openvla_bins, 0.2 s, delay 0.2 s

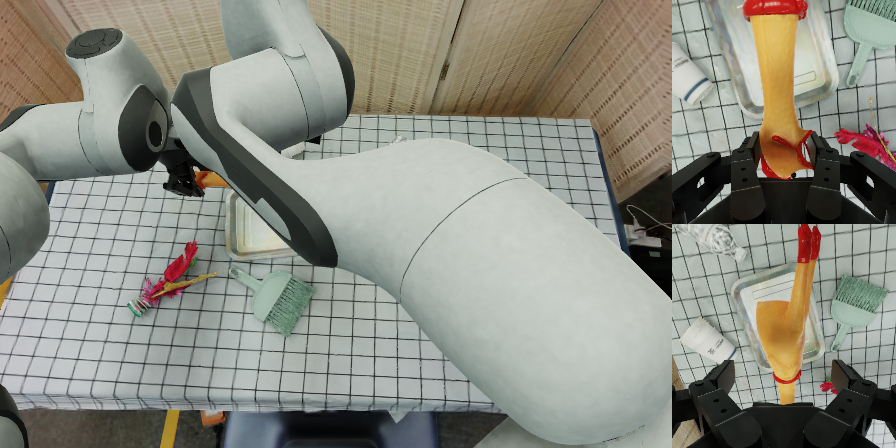R -101 -113 675, -9 38 92, -18 90 -39, 85. L -265 -87 783, 9 41 91, -19 90 -39, 41. Camera 869, -1 -40 -92

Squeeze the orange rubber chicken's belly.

123 125 130 128 128 128 255 123 124 129 128 128 128 6
